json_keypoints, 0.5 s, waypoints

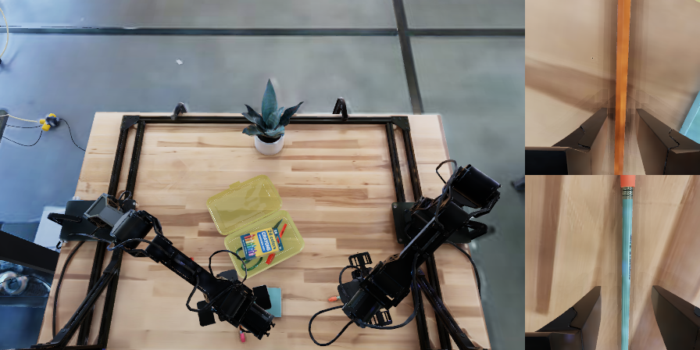R -205 -275 43, 0 -1 -100, 98 22 0, 33. L -249 74 19, 0 1 -100, 25 -97 -1, 19. Camera -312 -10 1042, 42 1 -91, 1 -100 -1
{"right": {"points": [-205.4, -273.2, 163.0, -231.1, -280.9, 43.0, -179.1, -269.1, 43.0]}, "left": {"points": [-248.6, 72.5, 139.1, -243.8, 55.0, 18.9, -253.4, 92.4, 19.2]}}

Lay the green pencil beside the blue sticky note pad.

{"right": {"points": [-204.5, -272.7, 133.0, -213.4, -276.6, 13.0, -193.9, -272.0, 13.1]}, "left": {"points": [-240.6, 85.9, 165.6, -235.2, 53.8, 45.8, -244.4, 116.7, 45.3]}}
